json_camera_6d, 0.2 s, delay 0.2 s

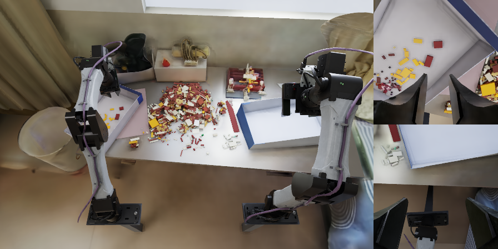R 375 -39 768, 5 5 100, 100 1 -5, 87. L -339 -143 1045, -7 13 99, 97 -21 10, 31. Camera 960, -2 -51 -86
{"right": {"position": [0.375, -0.039, 0.768], "rotation": [0.015, -0.999, 0.046, 0.999, 0.013, -0.048], "gripper": 0.087}, "left": {"position": [-0.339, -0.143, 1.045], "rotation": [-0.217, -0.969, 0.115, 0.973, -0.206, 0.100], "gripper": 0.031}}

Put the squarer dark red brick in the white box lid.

{"right": {"position": [0.375, -0.039, 0.768], "rotation": [0.015, -0.999, 0.046, 0.999, 0.013, -0.048], "gripper": 0.087}, "left": {"position": [-0.339, -0.141, 1.049], "rotation": [-0.217, -0.968, 0.124, 0.973, -0.206, 0.101], "gripper": 0.032}}
